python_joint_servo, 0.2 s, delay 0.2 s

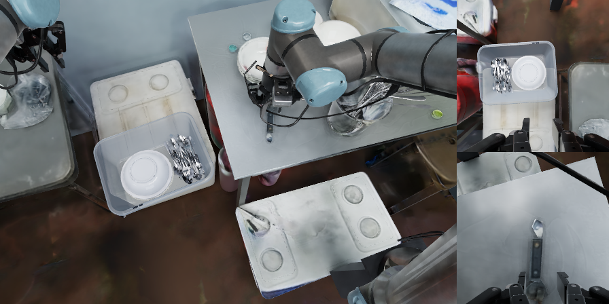R joints 91 -73 114 -131 -90 22, 516 -255 63, 0 0 -100, 35 94 0, 42. L joints 65 -61 68 -97 -90 -25, 686 223 237, 0 0 -100, 0 100 0, 30. Camera 148 -4 756, 37 -13 -92, -32 -95 0
right.servo_j([1.592, -1.278, 1.990, -2.285, -1.573, 0.381])
right.gripper.move(0.042)
left.servo_j([1.130, -1.062, 1.185, -1.696, -1.575, -0.436])
left.gripper.move(0.030)

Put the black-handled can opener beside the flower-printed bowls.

right.servo_j([1.583, -1.221, 2.034, -2.385, -1.573, 0.436])
